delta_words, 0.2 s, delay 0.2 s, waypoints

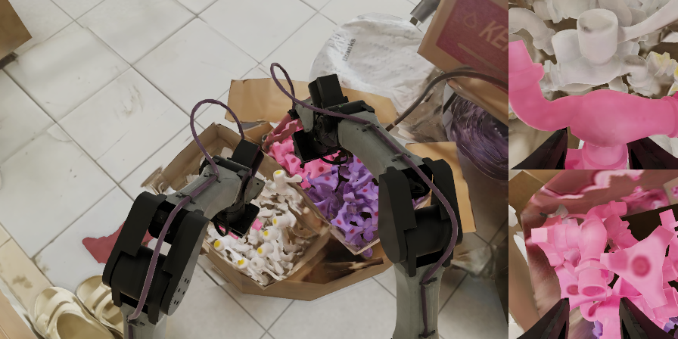R 123 904 462, -23 95 22, 91 13 39, 33. L -41 936 297, -1 100 -2, 87 -1 -49, 39. Camera 1299, 1 91 42, 100 -1 0

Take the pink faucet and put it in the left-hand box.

R left 6 down 9 away 9 tipaway 1 open 1 L right 1 down 17 away 2 tipaway 1 tipright 1 close 39
